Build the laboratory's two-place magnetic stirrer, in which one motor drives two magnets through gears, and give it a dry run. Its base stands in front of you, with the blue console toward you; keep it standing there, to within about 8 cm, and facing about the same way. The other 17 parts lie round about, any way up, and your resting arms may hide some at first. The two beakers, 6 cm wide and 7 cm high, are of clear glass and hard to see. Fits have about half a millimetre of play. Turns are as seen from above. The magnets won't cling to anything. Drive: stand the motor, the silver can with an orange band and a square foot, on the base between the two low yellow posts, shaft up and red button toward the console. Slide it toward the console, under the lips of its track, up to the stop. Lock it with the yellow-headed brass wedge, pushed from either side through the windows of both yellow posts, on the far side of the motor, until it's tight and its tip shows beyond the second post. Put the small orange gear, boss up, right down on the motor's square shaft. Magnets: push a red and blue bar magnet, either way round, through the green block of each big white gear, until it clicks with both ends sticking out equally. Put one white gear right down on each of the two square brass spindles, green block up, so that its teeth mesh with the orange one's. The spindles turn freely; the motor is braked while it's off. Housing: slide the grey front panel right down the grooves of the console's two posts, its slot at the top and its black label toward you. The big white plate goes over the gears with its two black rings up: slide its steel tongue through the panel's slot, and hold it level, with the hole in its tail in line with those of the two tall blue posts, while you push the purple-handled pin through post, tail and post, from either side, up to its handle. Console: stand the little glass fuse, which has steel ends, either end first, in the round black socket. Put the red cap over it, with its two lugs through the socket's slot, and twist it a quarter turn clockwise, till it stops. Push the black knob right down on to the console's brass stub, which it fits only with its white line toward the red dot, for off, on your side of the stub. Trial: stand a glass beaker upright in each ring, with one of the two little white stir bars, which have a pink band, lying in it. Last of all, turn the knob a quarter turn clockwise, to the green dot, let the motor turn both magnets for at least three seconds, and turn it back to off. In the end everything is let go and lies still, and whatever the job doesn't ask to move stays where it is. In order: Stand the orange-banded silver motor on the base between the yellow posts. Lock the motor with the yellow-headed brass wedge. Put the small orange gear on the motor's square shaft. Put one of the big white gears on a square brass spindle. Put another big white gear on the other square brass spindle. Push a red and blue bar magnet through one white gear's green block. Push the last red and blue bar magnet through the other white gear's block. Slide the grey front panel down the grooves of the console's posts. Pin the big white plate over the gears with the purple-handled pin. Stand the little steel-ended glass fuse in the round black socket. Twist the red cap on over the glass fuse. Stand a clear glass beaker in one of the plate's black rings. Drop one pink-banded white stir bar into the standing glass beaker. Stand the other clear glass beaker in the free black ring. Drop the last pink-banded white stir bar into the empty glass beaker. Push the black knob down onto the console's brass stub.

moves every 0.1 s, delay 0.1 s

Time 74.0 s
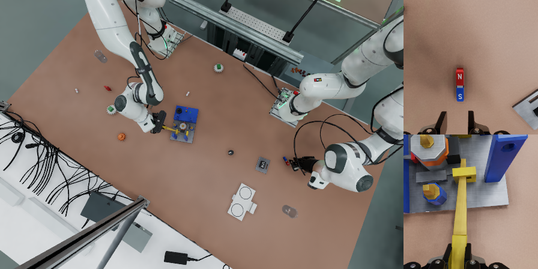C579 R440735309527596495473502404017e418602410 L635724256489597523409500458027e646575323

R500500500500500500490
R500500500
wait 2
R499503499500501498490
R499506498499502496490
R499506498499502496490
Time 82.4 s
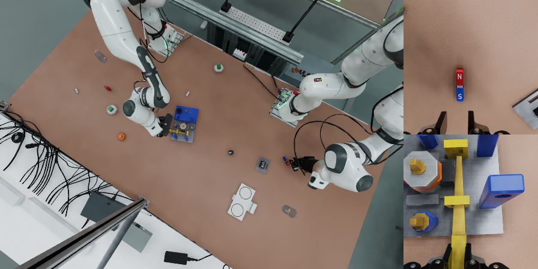C579 R448737304527596494478500402017e420607407 L635724256489597523409500458027e646575323

R509500499498498497490
R510500499501497496490
R509500499505497496490
R509500499507498495490
R509501498504499496490
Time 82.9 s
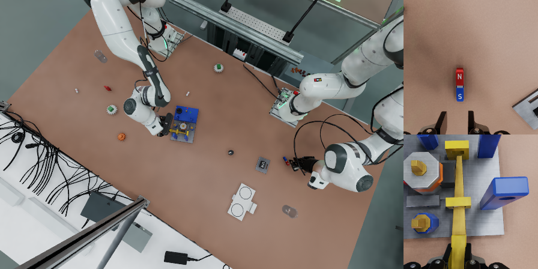C579 R449736305526596493478499402017e420606407 L635724256489597523409500458027e646575323

R510503498501500497490
R510503497498500498490
R510503497496499498490
R510503496498498497490
R511502497501497497490
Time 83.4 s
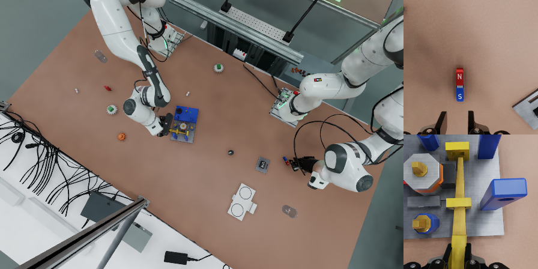C579 R449736305527596493478499402017e420606407 L635724256489597523409500458027e646575323

R511502497504498496490
R511502498506498496490
R512502498504498496490
R512503497501498497490
R512503497500498497490
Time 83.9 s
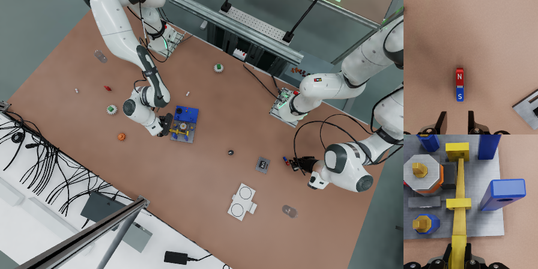C579 R449736305527596494478500402017e420606407 L635724256489597523409500458027e646575323

R512503497500498497490
R512503497500498497490
R512503497500498497490
R512503497500498497490
R512503497500498497490
R512503497500498497490
R512503497
R511503497
R511503497
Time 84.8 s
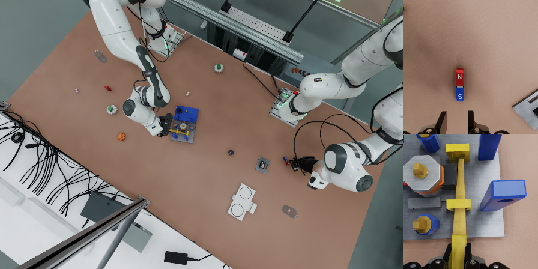C579 R449736305528596494478500402017e419606407 L635724256489597523409500458027e646575323

R510503497
R510503497
R509503497
R506503497
R503504498
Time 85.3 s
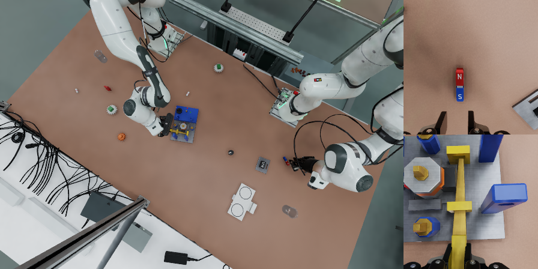C579 R450736305528596494479500402017e419606407 L635724256489597523409500458027e646575323

R500504498
R497504499501498498490
R498505499503499497490
R499505500505500496490
R499506500502501495490
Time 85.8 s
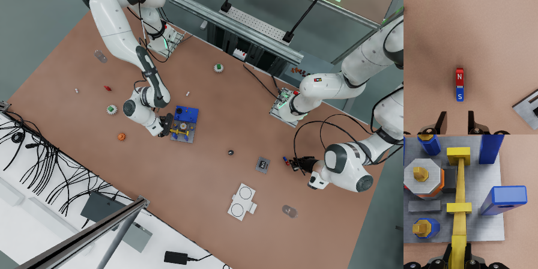C579 R450736304529596495480501402017e419607406 L635724256489597523409500458027e646575323

R500506500499501495490
R501506500496501496490
R501505499494500498490
R502504500497500498490
R502503500501499498490
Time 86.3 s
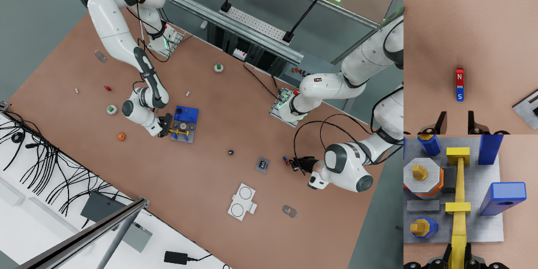C579 R450737304531595493481499402017e417608406 L635724256489597523409500458027e646575323

R501503501504501498490
R502503501506501497490
R502503501504502498490
R502503501501503498490
R501503501498503499490
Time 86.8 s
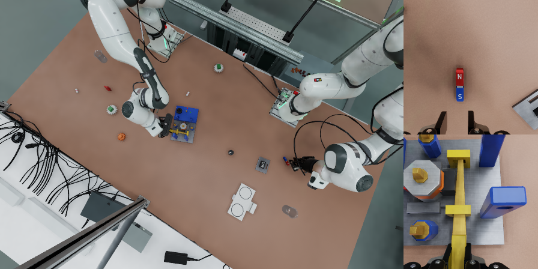C579 R451737304532595495481501402017e417608406 L635724256489597523409500458027e646575323

R501503501496502500490
R501502501498501499490
R501503500501500499490
R501503501504501498490
R502503501506502498490
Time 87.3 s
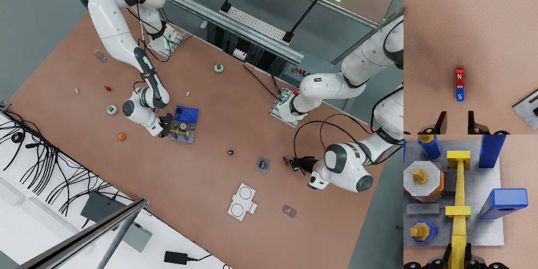C579 R451737304532594493481499402017e417608406 L635724256489597523409500458027e646575323

R502503501504502498490
R502503501501502499490
R502503501
R502503501
R502503501
R502503501
R502503501
R502503501
R501503501
R501503501
R503502502501502499490
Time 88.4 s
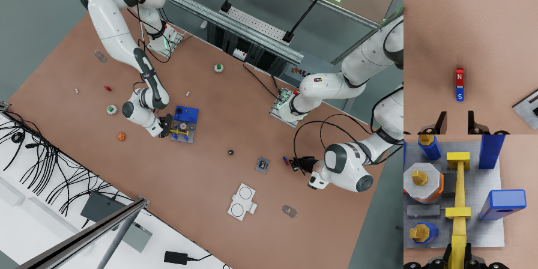C579 R452737304533594495481501402017e417608405 L635724256489597523409500458027e646575323

R504501502503503499490
R505499502503502500490
R506498502503501501490
R507496502502500503490
R508495502501500504490
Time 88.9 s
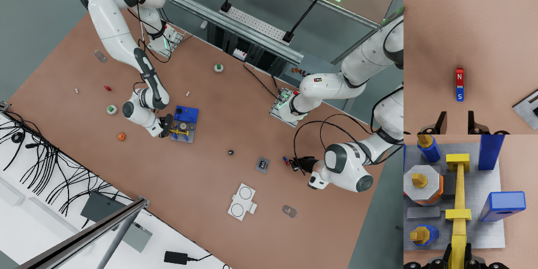C579 R453737304533594495479502402017e417608405 L635724256489597523409500458027e646575323

R505496503499500504490
R504496503497501504490
R503496503496501503490
R503496503496500503490
R504496503498499502490
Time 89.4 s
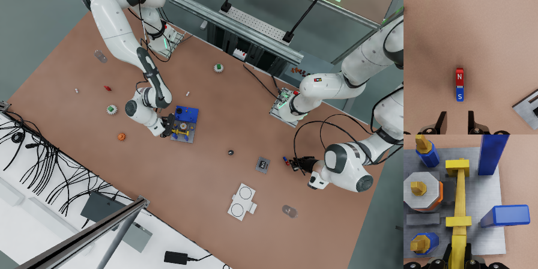C579 R454737304532594492478499402017e419608406 L635724256489597523409500458027e646575323

R504497502
R505497502501499501490
R505496503503499501490
R505496503
R505496503
R504496503
R504497503
R504497503
R504497503
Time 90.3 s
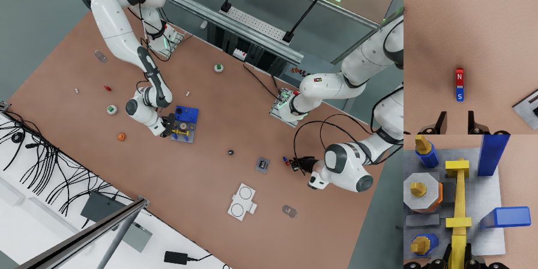C579 R455737304532595492478499402017e419607406 L635724256489597523409500458027e646575323

R504497503
R504497503
R502498502501499500490
R499500500500500500490
R499500500500500500516
R499500500500500500516
R499500500500500500516
R499500500500500500510
R498501502
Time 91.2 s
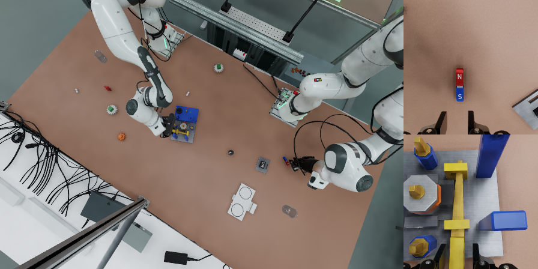C579 R455736303532594491478498402032e419607406 L635724256489597523409500458027e646575323

R497501502
R497501502
R497501502
R497501502
R497501502
R497501502
R497501502
R497501502
R498501502
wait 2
R501499498
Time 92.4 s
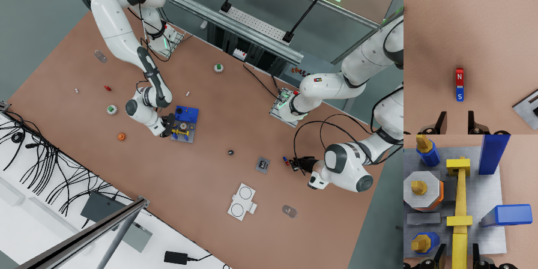C579 R454737304532595493478500402032e419607406 L635724256489597523409500458027e646575323

R501499498
R501499498
R501499498
R501499498
R501499498
R501499498
R501499498
R501499498
R501499498
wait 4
R494490502
R488480503
R479465504500501501500
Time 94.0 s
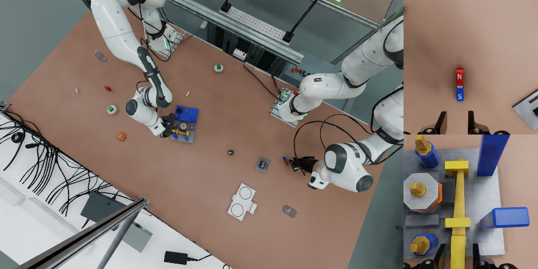C579 R454736303532594492478499402033e419607406 L635724256489597523409500458027e646575323

R472452506501502502500
R458449508503506504500
R446450507504511506500
R429466507506515509500
R418481507507517510500
